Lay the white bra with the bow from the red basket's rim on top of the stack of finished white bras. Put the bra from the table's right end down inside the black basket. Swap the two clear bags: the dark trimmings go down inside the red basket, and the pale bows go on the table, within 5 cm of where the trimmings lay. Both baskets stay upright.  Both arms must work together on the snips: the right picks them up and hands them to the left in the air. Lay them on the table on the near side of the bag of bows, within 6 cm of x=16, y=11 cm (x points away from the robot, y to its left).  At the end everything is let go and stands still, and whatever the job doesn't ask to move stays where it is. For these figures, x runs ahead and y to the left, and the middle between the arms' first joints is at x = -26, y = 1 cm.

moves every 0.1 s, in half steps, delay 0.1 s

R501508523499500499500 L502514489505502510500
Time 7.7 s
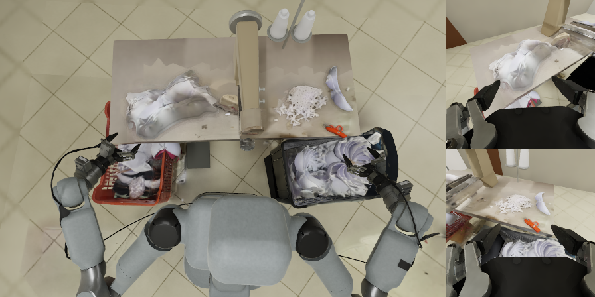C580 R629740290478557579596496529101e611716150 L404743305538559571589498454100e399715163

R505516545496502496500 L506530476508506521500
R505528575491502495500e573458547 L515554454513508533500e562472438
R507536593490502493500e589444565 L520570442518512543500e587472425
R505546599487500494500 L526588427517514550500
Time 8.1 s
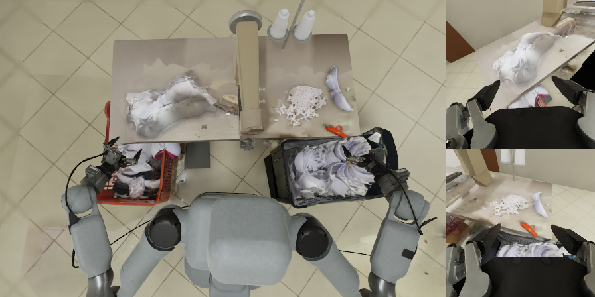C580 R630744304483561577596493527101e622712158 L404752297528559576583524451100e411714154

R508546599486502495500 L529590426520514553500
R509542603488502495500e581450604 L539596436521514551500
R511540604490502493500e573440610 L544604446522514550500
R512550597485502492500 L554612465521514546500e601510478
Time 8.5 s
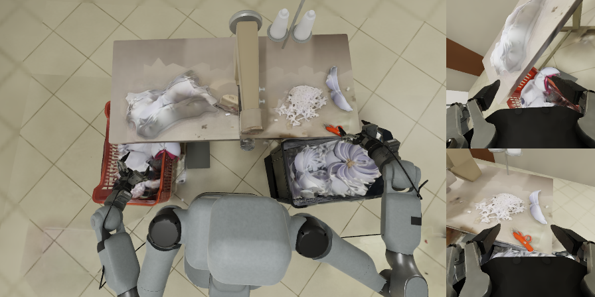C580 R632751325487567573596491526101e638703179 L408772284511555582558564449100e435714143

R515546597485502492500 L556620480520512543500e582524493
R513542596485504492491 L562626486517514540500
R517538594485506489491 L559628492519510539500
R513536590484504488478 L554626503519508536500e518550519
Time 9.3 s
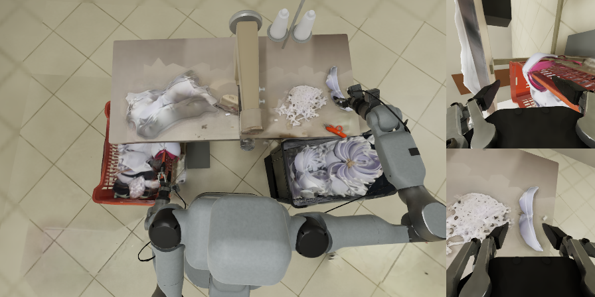C580 R634766360500583555596485523063e648686225 L426819285498535594503594465100e450733148

R515500511497502494500 L517574520503502506500e431536532
R510504498 L513540509
L510518501
hold
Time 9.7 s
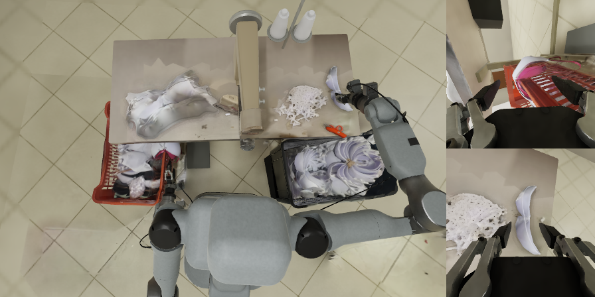C580 R635766361502584554596483523061e647682231 L428828287498534594501594466100e444739153

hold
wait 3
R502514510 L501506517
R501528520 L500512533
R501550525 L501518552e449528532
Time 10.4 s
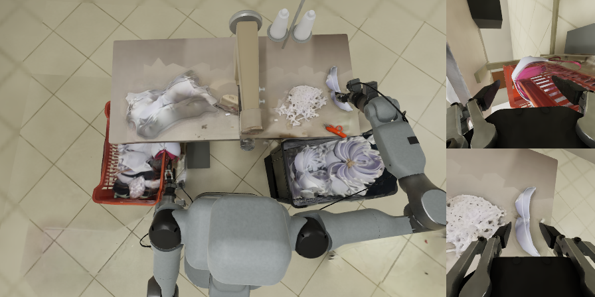C580 R635767364502584555596483523061e646681234 L428829290498534594500594466100e442742155

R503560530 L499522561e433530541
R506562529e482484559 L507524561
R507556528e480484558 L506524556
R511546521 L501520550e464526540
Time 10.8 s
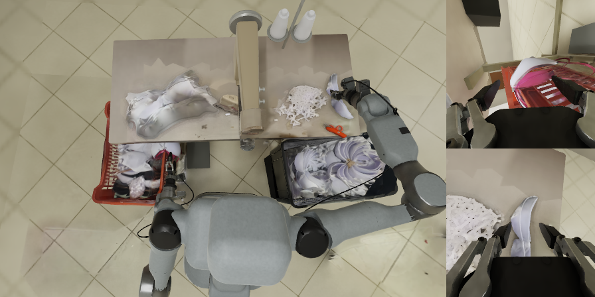C580 R635778370502584554596483523061e643680243 L428834301498534594500594466100e434747162

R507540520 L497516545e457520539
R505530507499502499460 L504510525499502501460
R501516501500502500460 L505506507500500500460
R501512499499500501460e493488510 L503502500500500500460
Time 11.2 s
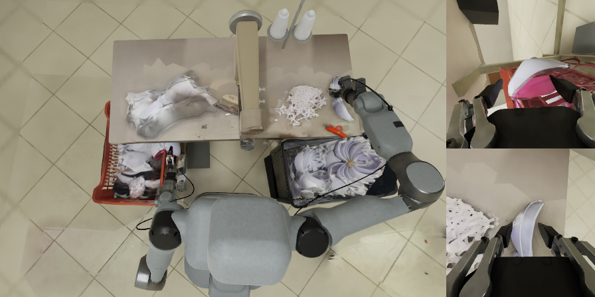C580 R636782374503583555596482522054e641679249 L428836307497534594500594466072e429751167

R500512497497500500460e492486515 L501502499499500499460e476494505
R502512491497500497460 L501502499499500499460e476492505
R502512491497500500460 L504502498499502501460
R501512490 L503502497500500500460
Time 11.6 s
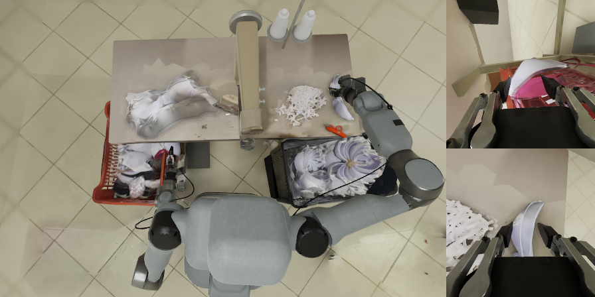C580 R636782375503583555596482522054e640677251 L428836308498534594500594466060e427750168

R501512490 L501502499499498499460
R501512490
R501510493
R501510493
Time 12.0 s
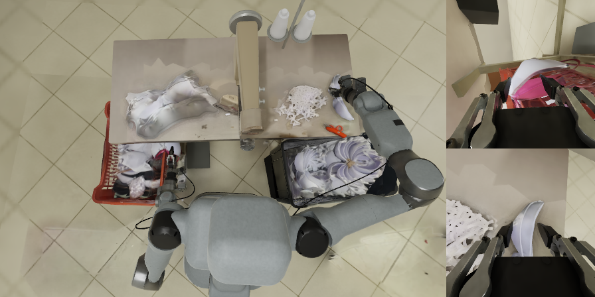C580 R636782375503583555596483522054e640677251 L428836308497534594501594466060e427750168

R501510493
R500510492
R500510492
R501506490499500499514
R501504487499500499509
R499486477497500500507
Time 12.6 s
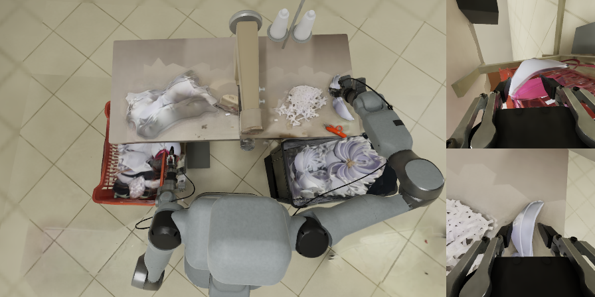C580 R636783373503584554596482522062e641677249 L428836307497534594501594466060e427750168

R497462476
R496446466504502501500
R494440454e519484428
R492444441503504503500e519490420
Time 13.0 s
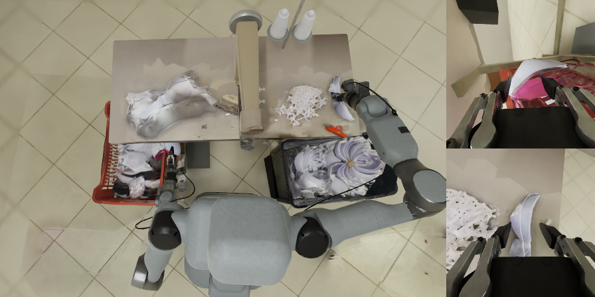C580 R637777364504585553596482520062e644677239 L428836307497534594501594466059e427750168

R493446439503506500500
R491456451504506501500
R488462462504504501500
R492472485
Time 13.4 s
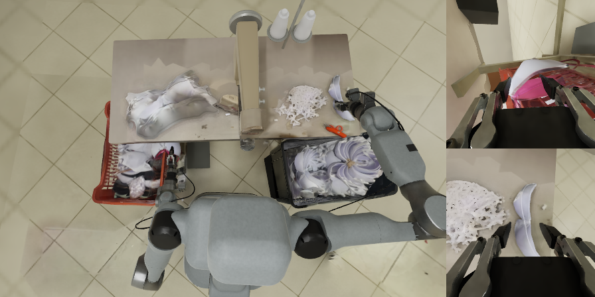C580 R637770352507585552597482516062e647679226 L428836307497534594501594466059e427750168

R493480502e500496492
R498486509e499490501
R499488510
R498488509
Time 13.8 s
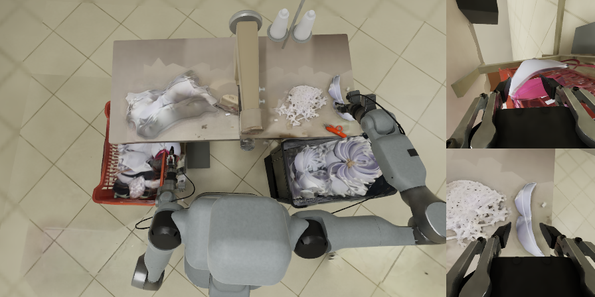C580 R637769351507585553597483516062e647680223 L428836307497534594501594466059e427750168

R498488509
R499492507
R499492504
R500494503
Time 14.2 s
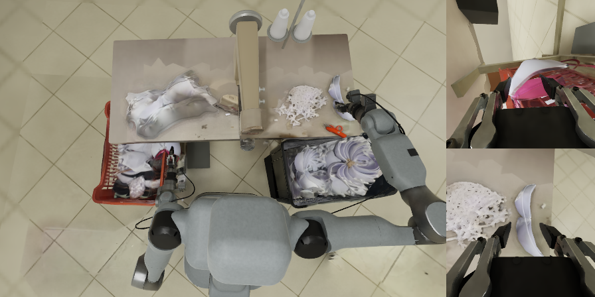C580 R637768351507584554597482516062e647680223 L428836307497534594501594466059e427750168

R500496503
hold
hold
R502520513500498500500
R506538527500494500500
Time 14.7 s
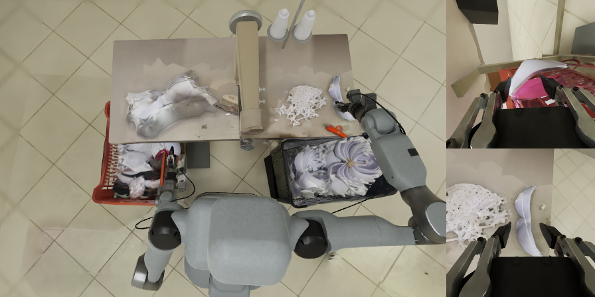C580 R636768353506583555597482516062e647679225 L428836307497534594501594466059e427750168

R511558529497494500500
R514568529
R513564525e479474573
R510556522e479480565
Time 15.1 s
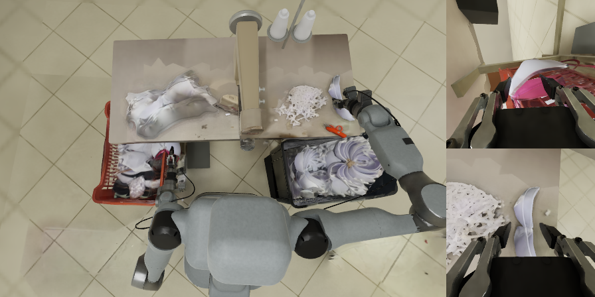C580 R637778361504583555597483519062e644674236 L428836307497534594501594466059e427750168

R512536511497498497460
R510522498497498497460
R507510498499500499460
R501508499500500500465
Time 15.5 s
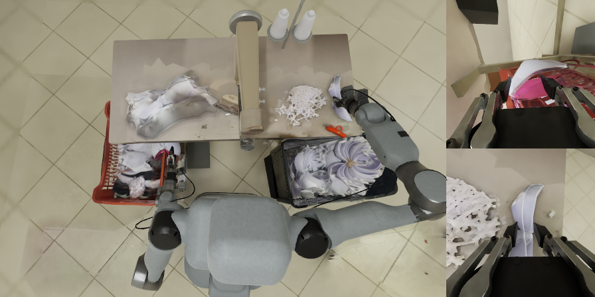C580 R638782363504584554596482520032e642672242 L428836307497534594501594466059e427750168

R501506499499500501468
R501506496497500500468e496494507
R504506496499500499468
R504506496
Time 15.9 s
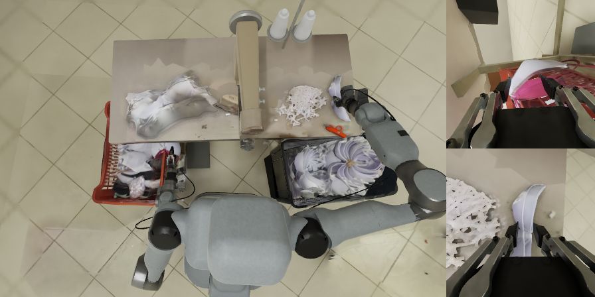C580 R638783363504584554596482520032e642672243 L428836307497534594501594466059e427750168

R501504496
R501504496
R500504497
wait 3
R500478492501500501490 L500476497
R499454483506500503490 L500454494
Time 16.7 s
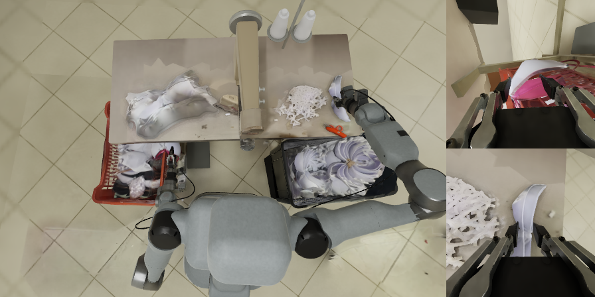C580 R638783362504584554596482520031e643672241 L428836307497535594501594465059e426749167

R494426465511498502490 L498428466503504500490
R485410451513496504490 L496410442504506501490e466414445
R475432418512496505490 L492412411501508501490e463388437
R467456397512496505490 L494414400501508501490
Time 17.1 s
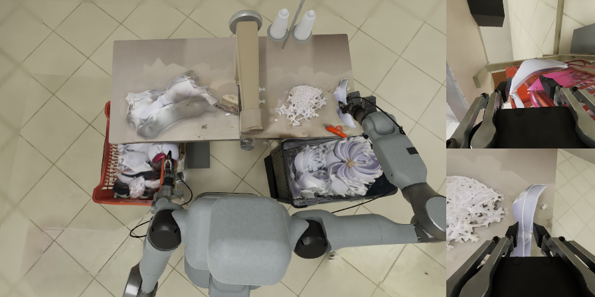C580 R640771348505582557596480521031e647682219 L427821295500535594500594465057e422734157

R455478386512498508490 L493404410500510500490
R478470361511498499490e464532329 L489390425500512500490
R493482318506500497490e442518296 L487368464499514501490
R495480303505500494490e425492288 L485362487496514502490
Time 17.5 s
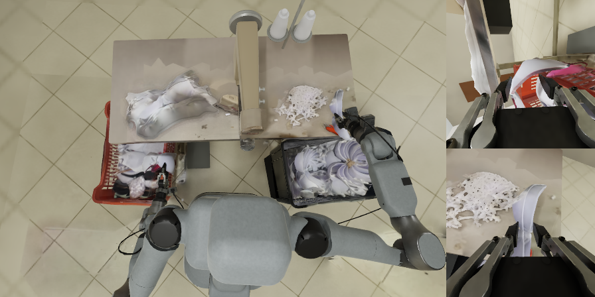C580 R631771332499579561597485521031e644698196 L424806280505537593498593463057e418711149

R485478329504498496490 L488350508499516501490
R471484363504494498490 L488354508497516503490e489362503
R476498375506496500490 L488358508497516503490
R480510371e397438390 L488358508497516503490
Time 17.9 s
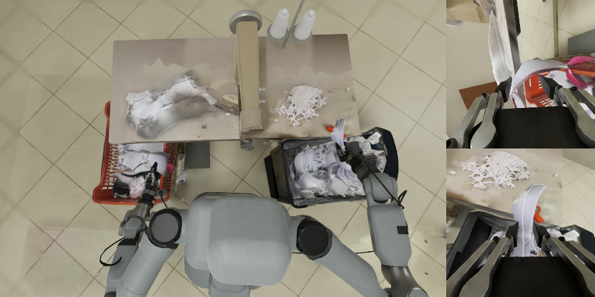C580 R628769295499577564596483522031e626694159 L420776279515540590494592460056e416682147

R481548390499498499490e423446427 L491360513496514504490e556410489
R486584406494498497490 L495362523495516506490e564434486
R489616441492500500490 L513372555495514506490
R500630467490504499490 L528390579492512509490
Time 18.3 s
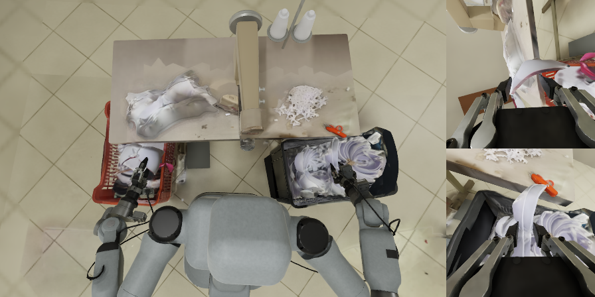C580 R625784277499579561596482523031e616690149 L417750284521545587491589455056e419667149

R499634489491502498490e543552536 L557424601490512508490e432510533
R501636493491502498490e545562543 L566446614490510508490e388546552
R503630497493502499490 L577458621492508506490
R506624497491500498490 L577462621492508506490
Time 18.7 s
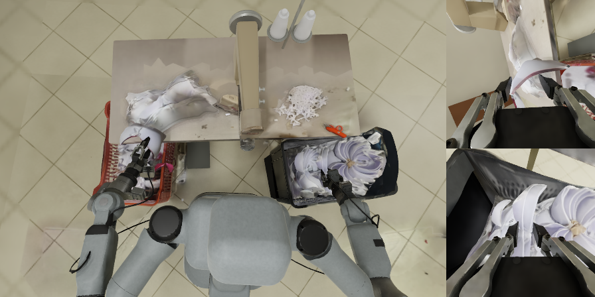C580 R624811275501583556596483523031e623697156 L426741305521555581487584447056e402670162

R507600498 L579468618490508505490e347588656
R507576504 L572466620493506505490e363602684
R507560504 L562470619497504503490
R509554505 L555490609497504503490
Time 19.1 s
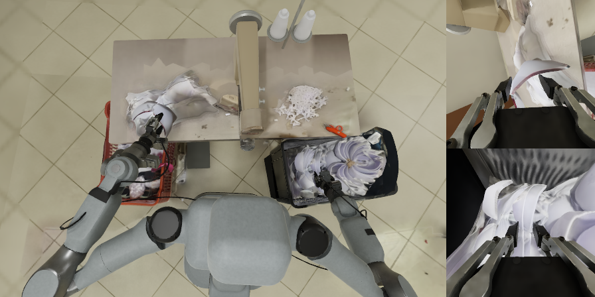C580 R624829274501584554596483524031e629705163 L439737328521562575483578440056e377683192

R509530505 L540518587496502502490
R510508507e497514500 L526536570e482530606
R509496508e496508496 L512548549e492524571
R509496508 L510548539
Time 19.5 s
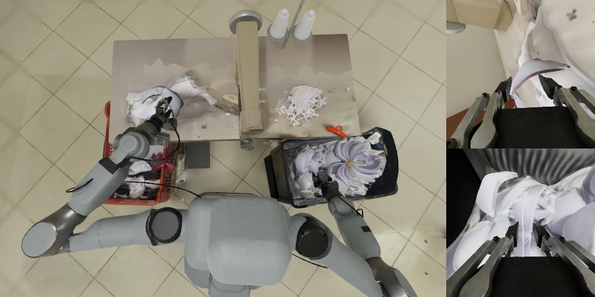C580 R624833273501584554596483524031e630708165 L445744343521564574482577438056e369688217

R507496507 L504544531
R507496507 L504544525
R507496507 L502526513
R506496505 L502508504
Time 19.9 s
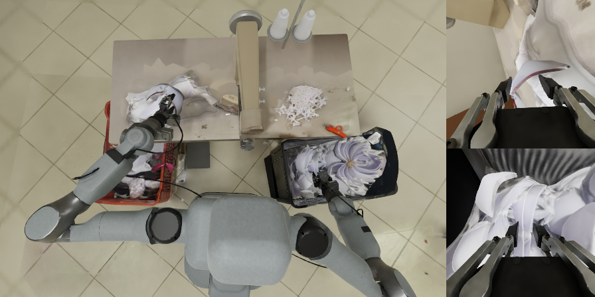C580 R625833274502584554596483524031e629708165 L445751348521564574482577439056e369689224

R502498504
hold
L503502497
L503502497
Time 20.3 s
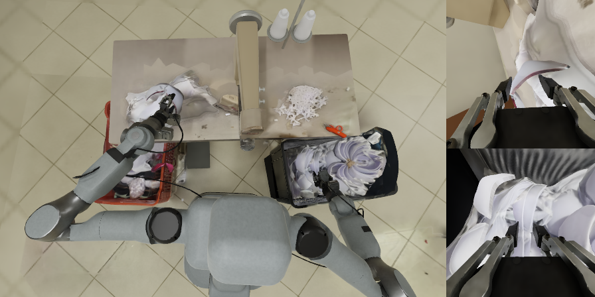C580 R625833275502584554595482524031e629708165 L445751348521564574482577439056e369689224

L503502497
hold
R499500499500502500525 L501502499499502501540
R499500499500502500525 L501502499499502501540
R499500499500500500522 L501500501500500500540
R499500501500500500507 L502494504501500499521
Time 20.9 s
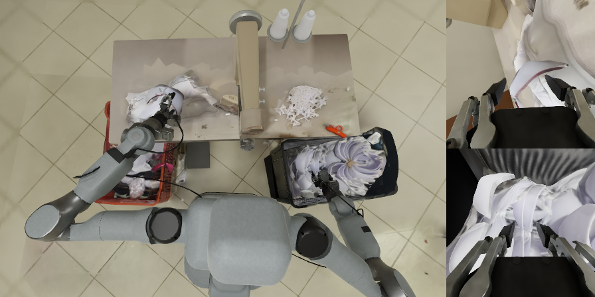C580 R625833274503584554596482523051e629709165 L445752347521565573481576438086e369689224

L500496503500500500508
L499496501
L500496503
hold
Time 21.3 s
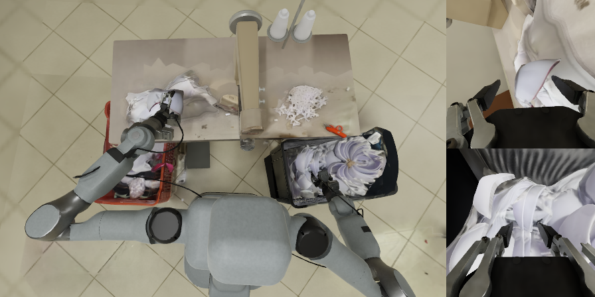C580 R625833275503584554596482523054e629709165 L445752347521565573482576438100e369690225

hold
hold
hold
R499478489 L493500478
R499456477 L487500455
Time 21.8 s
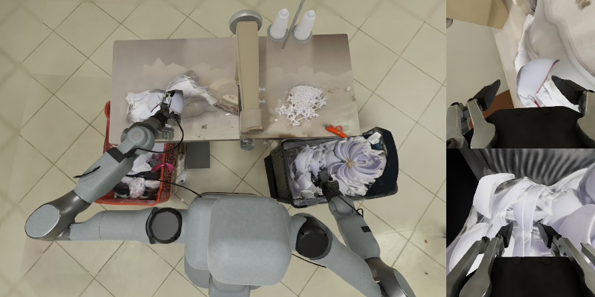C580 R625831274503584554596482523054e628706163 L445752347521564574482576438100e369689222

R500428467500500503500 L500498432493502499500
R500412465 L517498418484504497500
R502394483502494504500 L571482446467510494500
R500382500503488508500 L612474475452512494500e499514650
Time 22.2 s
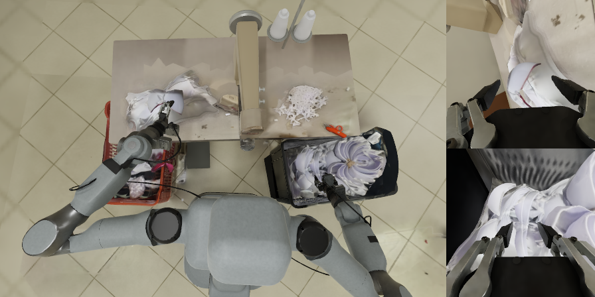C580 R624815268499584554596485525054e624696156 L448753332524575562482566427100e371689224

R507372525503484511500 L634466522450516492500
R510372536503484514500 L624478545447514493500
R512374546505484513500e491502492 L610498573446512494500e580466716
R513382542505484513500e496516496 L599510590449510494500e603460693
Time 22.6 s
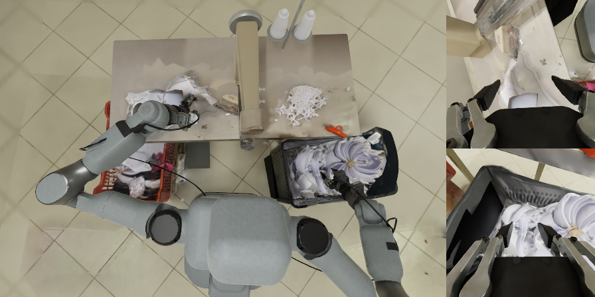C580 R623791274483582554593496536054e621689153 L476750336534591525474535410100e379688260

R516404536506488508500 L578522598452506497500
R517426529503492506500 L571526597453506495500
R510464512 L553524581463504496500
R510488504 L538522565474500498500e594482575
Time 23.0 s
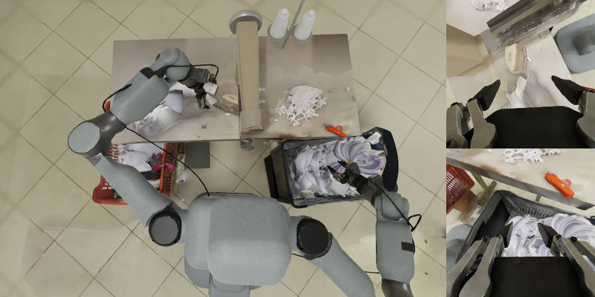C580 R624777279474580555591500542054e621691153 L490753351537593496468508405100e398684288

R506500497e494510495 L516512536487498499500e550480534
R503500497e494510495 L497506519
L494502503
R503502497
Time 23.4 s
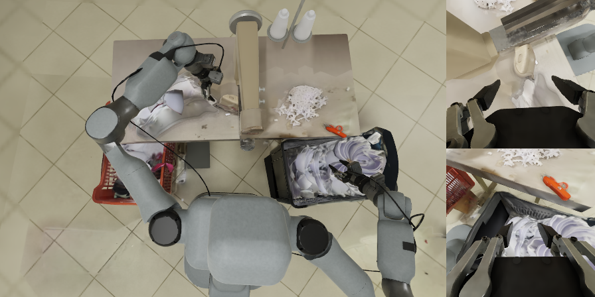C580 R624776280474580555591500542054e622692154 L494755357537592488469501405100e408682296

hold
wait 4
L507520498
L517540496500504500500
L525562490
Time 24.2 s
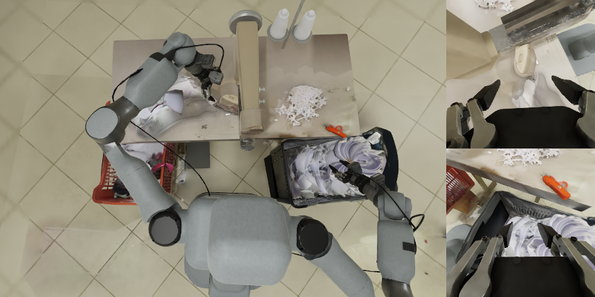C580 R625776279475580555591500542054e621692154 L495758357538592488468501405100e409683297

L532572489e522508515
L528570487e520506513
L521566486
L522556490
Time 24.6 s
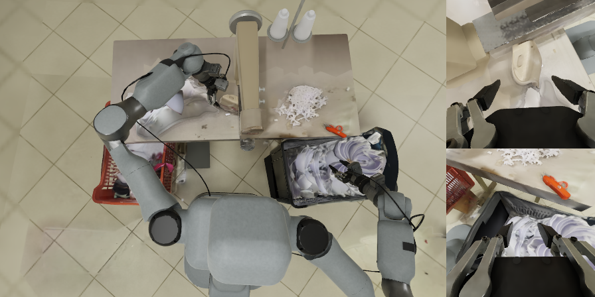C580 R625776279475580555591500542054e621692154 L500771356537592488468501405100e412686299

L522556488
L512530492500502500460
L503510497500502500460
L500496503500502500460e506484503
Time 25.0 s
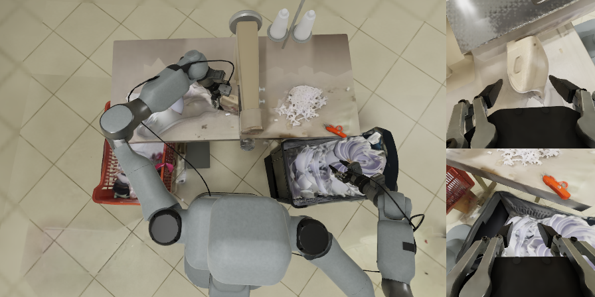C580 R625776279475580555591500542054e621692154 L503778354537592487467501406074e413689300

L499496501500500500460e506482503
L497498503500500503460
L499498501500500500460
L501498501500500500460
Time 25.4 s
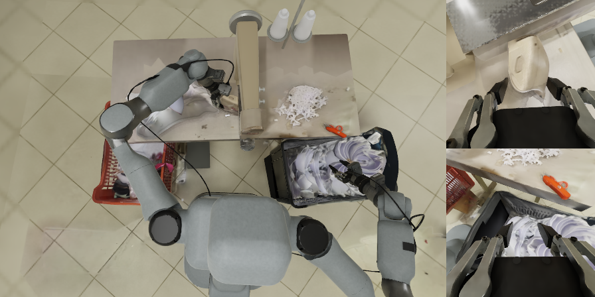C580 R625776279475580555591500542054e621692154 L503777354537592487466500406071e414686300

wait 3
L493476502
L484454499
L477428501
L473420500
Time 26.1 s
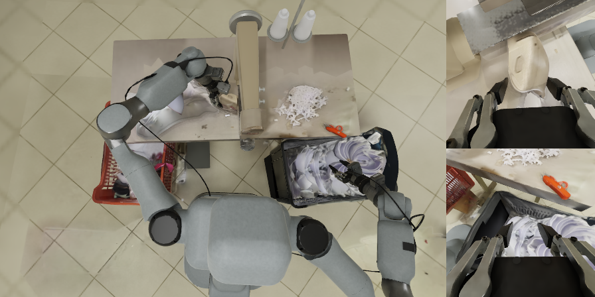C580 R625776279475580555591500542054e621692154 L500770354537592487467500406071e411683298

L466416480501496496490
L460416464500490494490e438452449
L452438422498480490490e404466415
L450458395501474487490
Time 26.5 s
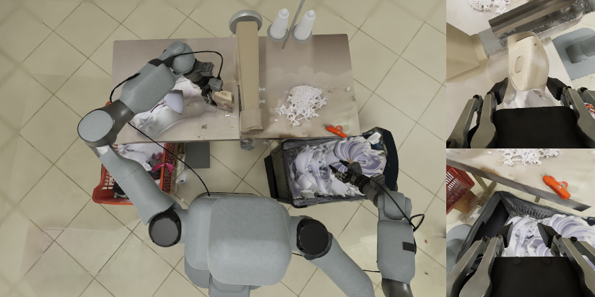C580 R625776279475580555591500542054e621692154 L493756349541591489473501404071e402678290

L446476370498472485490
L454474366498474485490
L450472371501472484490
L444474374501472484490
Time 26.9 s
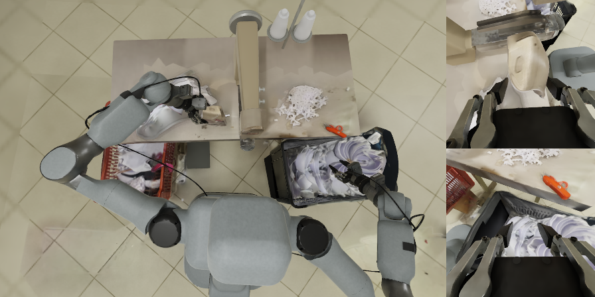C580 R625776279475580555591500542054e621692154 L480749324552585501498502400071e378682258

L431482383499472486490
L420488395499470489490
L407498412500470492490
L399504424501470493490
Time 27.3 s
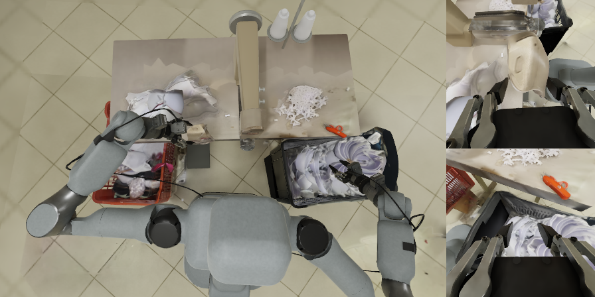C580 R625776279475580555591500542054e621692154 L463747303558581512520500402071e371693220

L387512440501472496490
L383518450501472499490
L379522458500472500490
L375522459500472500490
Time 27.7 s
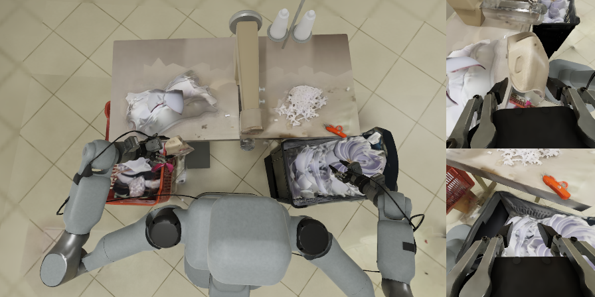C580 R625776279475580555591500542054e621692154 L440750292556580523538501407071e378701188

L371522461500472500490e553466400
L371522461499472499490e548448414
L368528455497472500490
L369530457497470500490
